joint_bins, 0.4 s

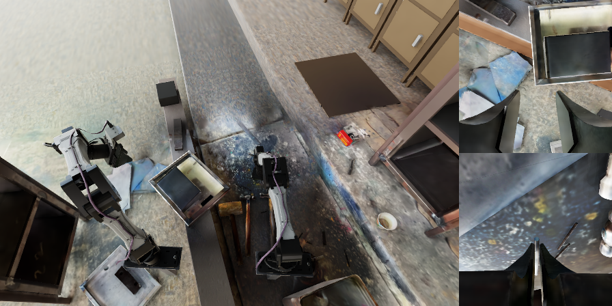R joints 7 176 127 -40 7 111, 495 -175 125, 2 -12 -99, -97 24 -5, 5. L joints 40 108 95 -75 55 87, 349 392 558, 54 -61 -58, -74 -67 1, 42. Camera -157 -48 1362, 56 2 -83, 5 -100 0

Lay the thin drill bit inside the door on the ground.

127 128 129 127 127 128 0 128 128 128 128 128 128 124
